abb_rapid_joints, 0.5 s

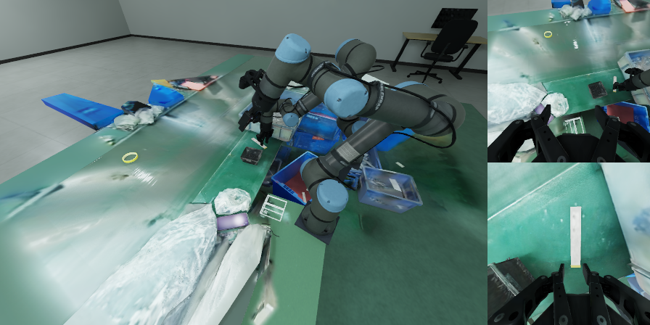R joints -51 -110 -111 -48 91 54, 501 -38 42, 0 0 -100, -26 -97 0, 41. L joints -46 -54 -110 -86 72 41, 374 338 424, 47 -1 -88, -2 -100 0, 88. Camera 28 829 803, 43 -58 -70, -80 -60 0
T_ROB_R: MoveAbsJ [-50.9,-110.3,-111.3,-48.2,91.4,53.9], vmax, fine, tool0;
T_ROB_R: g_MoveTo 41.5;
T_ROB_L: MoveAbsJ [-46.3,-54.4,-109.5,-85.9,72.3,41.2], vmax, fine, tool0;
T_ROB_L: g_MoveTo 87.6;

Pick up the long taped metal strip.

T_ROB_R: MoveAbsJ [-51.7,-112.4,-112.6,-44.9,91.4,53.1], vmax, fine, tool0;
T_ROB_R: g_MoveTo 31.7;
